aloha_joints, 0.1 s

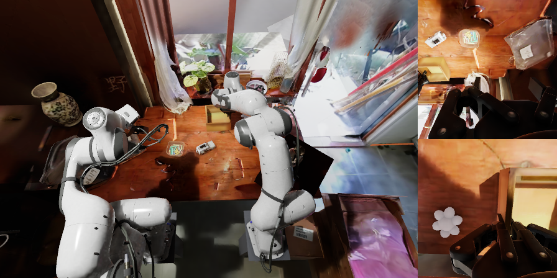R joints 17 44 -6 -87 5 130 6, 690 -139 62, -1 -2 -100, -3 100 -2, 11. L joints 3 -62 8 -160 3 126 7, 347 333 392, 45 -1 -89, 2 100 0, 89. Camera -198 0 1203, 52 0 -85, -2 -100 -1
[0.045, -1.082, 0.134, -2.799, 0.057, 2.191, 0.119, 1.00, 0.293, 0.762, -0.112, -1.527, 0.080, 2.265, 0.110, 0.12]

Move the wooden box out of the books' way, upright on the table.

[0.045, -1.082, 0.134, -2.799, 0.057, 2.191, 0.119, 1.00, 0.288, 0.770, -0.103, -1.529, 0.091, 2.294, 0.104, 0.00]
